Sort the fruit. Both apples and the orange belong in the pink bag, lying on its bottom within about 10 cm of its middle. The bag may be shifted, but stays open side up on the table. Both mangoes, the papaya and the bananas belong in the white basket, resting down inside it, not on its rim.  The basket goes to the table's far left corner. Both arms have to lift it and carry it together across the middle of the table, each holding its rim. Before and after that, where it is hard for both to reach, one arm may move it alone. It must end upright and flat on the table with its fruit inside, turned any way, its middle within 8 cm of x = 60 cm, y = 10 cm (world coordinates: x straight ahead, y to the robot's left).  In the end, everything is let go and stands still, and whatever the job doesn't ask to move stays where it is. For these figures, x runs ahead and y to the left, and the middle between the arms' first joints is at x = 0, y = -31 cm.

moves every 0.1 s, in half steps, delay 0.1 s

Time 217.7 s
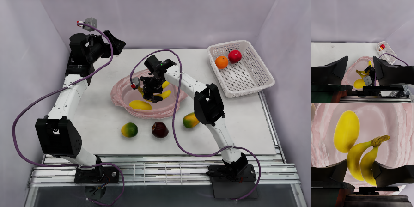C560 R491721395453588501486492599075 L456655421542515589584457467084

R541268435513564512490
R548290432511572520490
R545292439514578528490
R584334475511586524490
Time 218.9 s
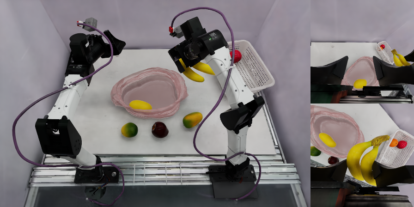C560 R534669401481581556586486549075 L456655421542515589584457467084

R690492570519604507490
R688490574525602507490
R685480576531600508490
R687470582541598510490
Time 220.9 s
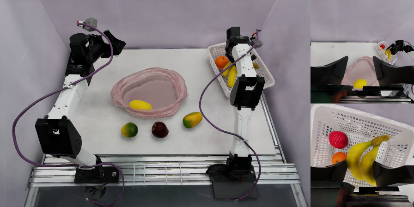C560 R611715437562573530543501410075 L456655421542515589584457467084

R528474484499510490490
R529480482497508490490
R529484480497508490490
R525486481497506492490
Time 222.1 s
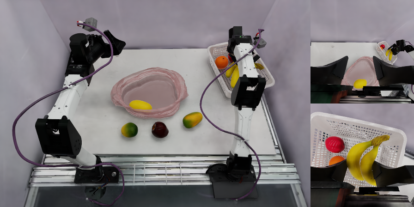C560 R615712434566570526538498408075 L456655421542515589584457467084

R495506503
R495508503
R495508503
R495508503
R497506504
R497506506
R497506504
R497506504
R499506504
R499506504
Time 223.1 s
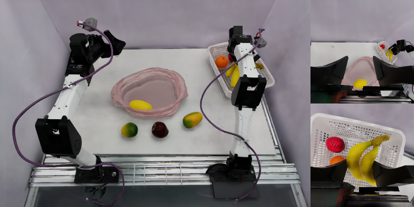C560 R615711434566570526538499407075 L456655421542515589584457467084

R500506502
R498506502
R500502498
R501498494
R505526497
R508554499
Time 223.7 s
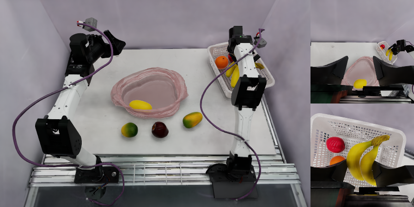C560 R615713434566570526538498407075 L456655421542515589584457467084

R510568503
R513560512506498501490
R515538520512498500490
R517528523514498500490
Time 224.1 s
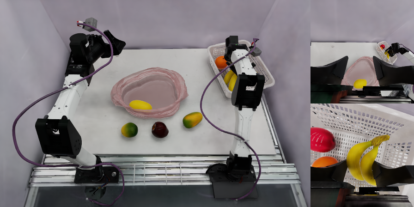C560 R615728432566572522538494408075 L456655421542515589584457467084

R516510518512498500490
R512494514508498501490
R509488511508500501490
R509488507
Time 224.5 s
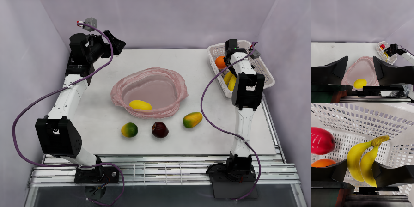C560 R616731434566571525539496408075 L456655421542515589584457467084

R508488503
R508490501
R506490499
R506490499
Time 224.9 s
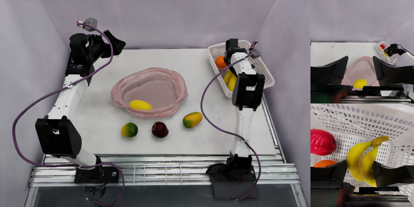C560 R617730435566570526538498408075 L456655421542515589584457467084

R502492498500500502514
R500494500500498500510
R498492500500498500509
R498492500
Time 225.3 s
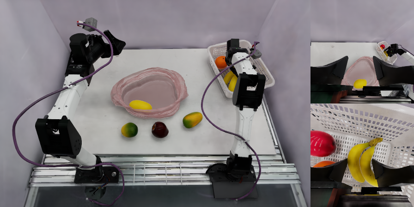C560 R618731435566571526538498407083 L456655421542515589584457467084

R498494500
R498496500
hold
hold
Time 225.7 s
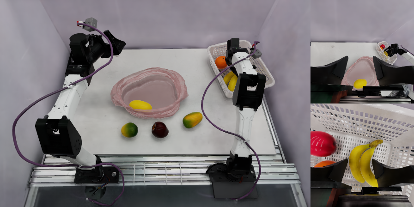C560 R618730435566571526538498408084 L456655421542515589584457467084

hold
R487468494
R473438488
R450412499509494505500
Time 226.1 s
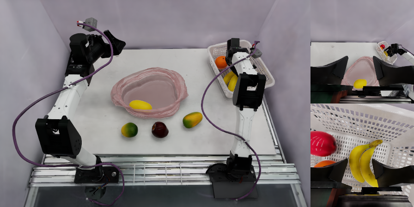C560 R618729434566571526538498408084 L456655421542515589584457467084

R429390515523486511500
R409414546537476521500
R402450567545468526500
R411494577541466526500
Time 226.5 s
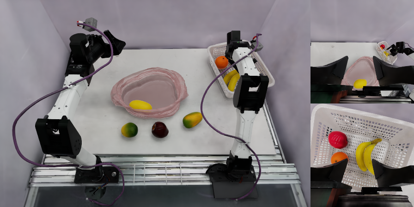C560 R610713436560570538544510411084 L456655421542515589584457468084

R420522582535468523500
R435530578528472518500
R446524571524478513500
R458520555517484508500
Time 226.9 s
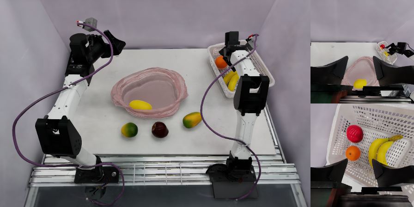C560 R600713445546568557554530421084 L456655421542515589584457468084

R471526536509490505500
R479536521501492504500
R484540516497494504500
R484542512496496501500
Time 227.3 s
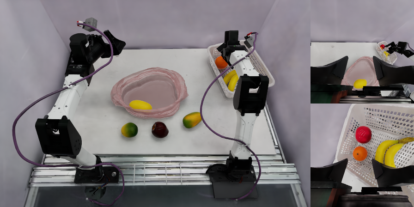C560 R598711448543565562556535425084 L456655421542515589584457468084

R486542510
R488540511
R489534507
R494520503
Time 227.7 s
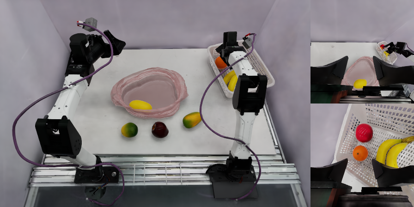C560 R597715449542566562556534425084 L456655421542515589584457468084

hold
R502488502
R504488503
R504490503
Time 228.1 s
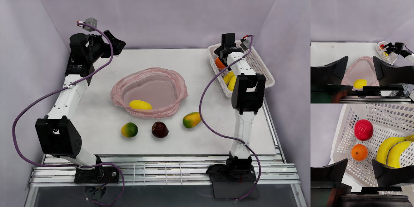C560 R596718449542567561557533425084 L456655421542515589584457468084

R502490500
R502490500
R502490500
R502490500
R502490500
R502490500
R502510518493484491500
R501528534482470481500
R499530534482472483500
R498548514479480489500
R502590500476488495500
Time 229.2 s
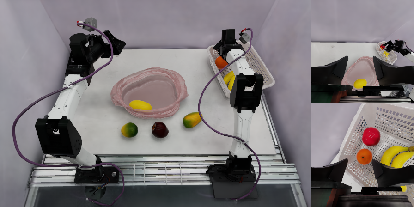C560 R596716456540564565566529431084 L456655421542515589584457468084

R506610513482494498500
R510618528488496500500
R512620532490498501500
R511584522494498501500
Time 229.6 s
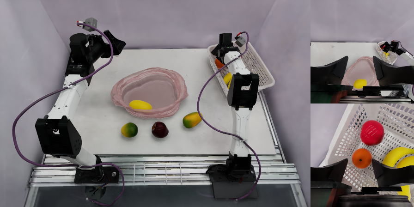C560 R596727458539567563568525431084 L456655421542515589584457468084

R511550510
R504532501494498501500
R504520501
R502520500
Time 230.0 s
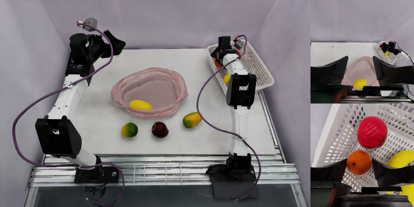C560 R597732461539568562568524431084 L456655421542515589584457468084

R505526497
R505528495
R505524495
R505514497496500499470
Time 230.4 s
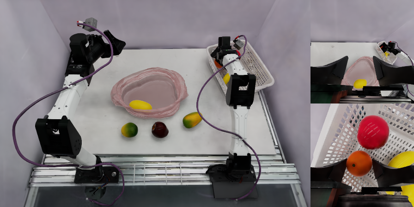C560 R597734461538568562569524431084 L456655421542515589584457468084

R502504498498500500470
R502498500500500500478
R502500498500500500479
R502498500500500500480
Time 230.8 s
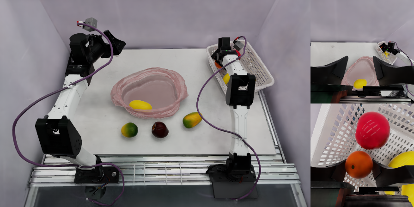C560 R597735461538569561569523431075 L456655421542515589584457468084

R502498500500500500480
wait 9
R500468486
R500434472
R499382449500498500490
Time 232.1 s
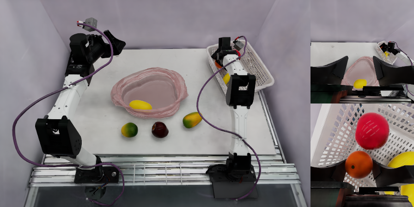C560 R597736460538570561569522431075 L456655421542515589584457468084

R499328431502494498490
R481292417506486497490
R464282408508480497490
R420340394503472496490
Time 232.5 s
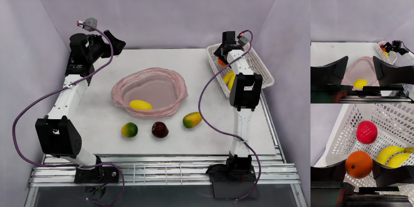C560 R597712450536569563572522434075 L456655421542515589584457468084

R376408386497466495490
R341474381491460495490
R318504386489456494490
R323498395497456495490
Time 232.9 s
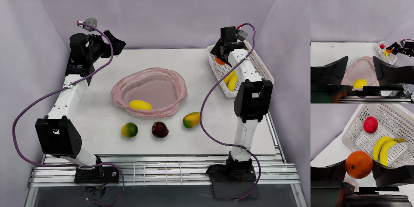C560 R581701435528570565581519444075 L456655421542515589584457468084

R336482403505458497490
R343468406508460497490
R345464406510460497490
R343470406510462497490
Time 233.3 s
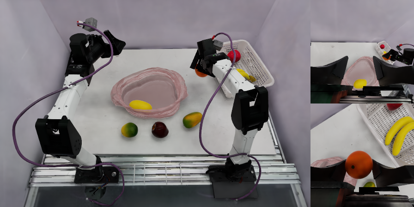C560 R554703420514573567592515464075 L456655421542515589584457468084

R348480401509464495490
R358486402507468495490
R366486405507474495490
R383490413507480495490
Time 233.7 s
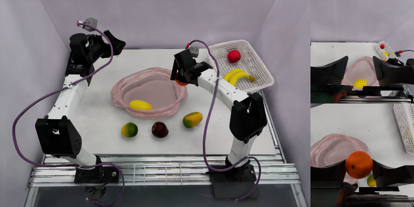C560 R528701405498572569598514488075 L456656421542515589584457468084

R398494420507486495490
R420508439505494497490
R435522455505498497490
R458538480
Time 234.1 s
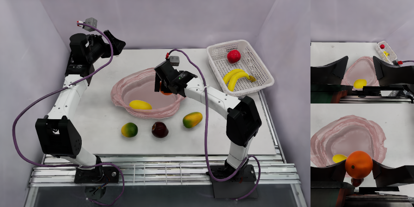C560 R509701393490572569599512502075 L456656421542515589584457468084

R474548496504504499490
R489536507506504499490
R495522505506506501490
R500512502506504501490
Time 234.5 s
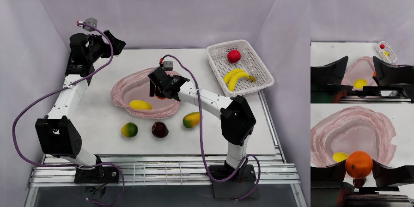C560 R504707391490572569599511503075 L456656421542515589584457468084

R502510500504504499490
R502512498504504499490
R505514497502506498490
R505512497
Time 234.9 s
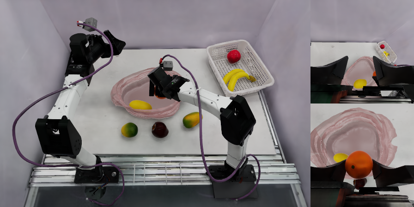C560 R504707392490571570599512503075 L456656421542515589584457468084

R504506499
hold
hold
R498500498
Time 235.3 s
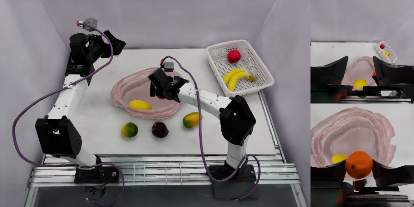C560 R505708392492571570599511500075 L456656421542515589584457468084

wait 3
R493522509500502500490
R485542520500506500490
R484576528500506498490
R486598530
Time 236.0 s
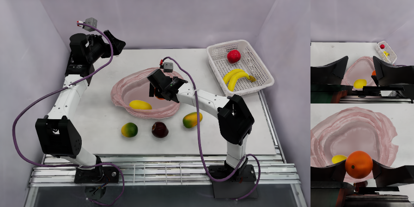C560 R504711393493570571599511499075 L456656421542515589584457468084

R488602531
R487594535
R483576536505500507490
R485564536507500507490
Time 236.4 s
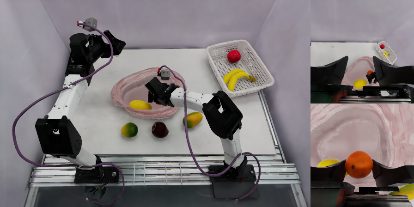C560 R502730396495572569600508498075 L456656421542515589584457468084

R492536529505500507490
R497514524505502505490
R501498520
R504496515
